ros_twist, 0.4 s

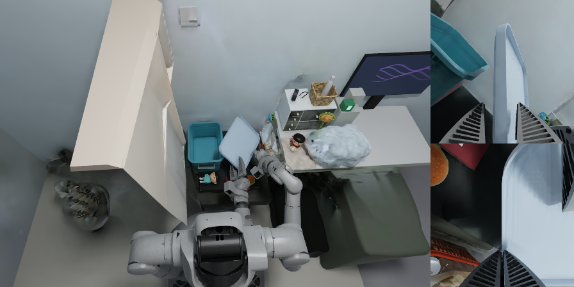R 548 -239 120, 71 16 -68, 43 67 61, 1. L 481 -130 146, 100 -1 -6, 4 -68 73, 46. Camera -128 21 1352, 52 -3 -86, -5 -100 1

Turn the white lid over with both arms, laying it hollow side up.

right_twist: {linear: {x: 0.003, y: -0.006, z: 0.002}, angular: {x: -0.01, y: 0.00, z: 0.00}}
right_gripper: {position: 0.000}
left_twist: {linear: {x: -0.079, y: -0.001, z: 0.004}, angular: {x: 0.00, y: 0.00, z: -0.01}}
left_gripper: {position: 0.050}
